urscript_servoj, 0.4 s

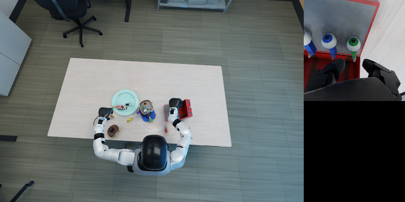R joints -70 -38 87 31 -27 49 -1, 408 -176 76, 17 -46 -87, 94 33 1, 32, tips -10 62 131, -11 100 129, -47 41 57. L joints -15 64 -7 26 34 -18 3, 272 350 85, 0 1 -100, 97 -24 0, 31, tips 4 64 123, 3 103 129, 45 46 56. Camera 65 16 1132, 32 1 -95, 8 -100 1
servoj([-1.2164, -0.6573, 1.5123, 0.5480, -0.4678, 0.8586, -0.0236]) # right
rq_move(170) # right
set_thumb([-0.010, 0.062, 0.131]) # right
set_index([-0.011, 0.100, 0.129]) # right
set_middle([-0.047, 0.041, 0.057]) # right
servoj([-0.2622, 1.1202, -0.1293, 0.4561, 0.5850, -0.3171, 0.0438]) # left
rq_move(171) # left
set_thumb([0.004, 0.064, 0.123]) # left
set_index([0.003, 0.103, 0.129]) # left
set_middle([0.045, 0.046, 0.056]) # left

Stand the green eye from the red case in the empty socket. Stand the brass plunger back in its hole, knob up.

servoj([-1.2046, -0.6351, 1.5088, 0.5815, -0.4633, 0.8509, -0.0440]) # right
rq_move(216) # right
set_thumb([-0.009, 0.069, 0.129]) # right
set_index([-0.009, 0.095, 0.128]) # right
servoj([-0.3045, 1.0812, -0.1731, 0.5444, 0.6227, -0.3458, 0.1009]) # left
rq_move(153) # left
set_thumb([0.003, 0.065, 0.123]) # left
set_index([0.003, 0.102, 0.129]) # left
